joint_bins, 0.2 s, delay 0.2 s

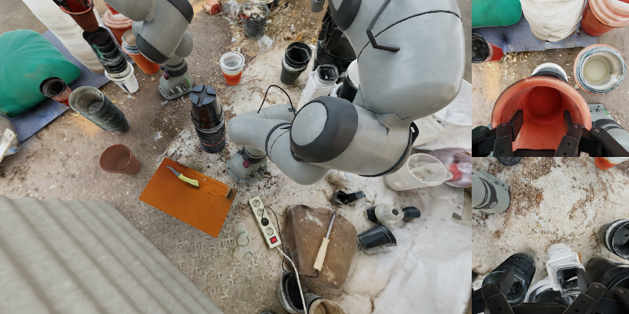R joints 67 -53 -33 -130 -26 82 -92, 325 -276 438, -1 -1 -100, 74 67 -1, 88. L joints 82 -74 31 -139 35 77 7, -245 495 436, -7 11 -99, 99 12 -6, 60. Camera -281 -524 863, 23 28 -93, 76 -64 0

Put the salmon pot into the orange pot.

128 128 128 128 128 128 128 255 128 128 128 128 128 128 128 254
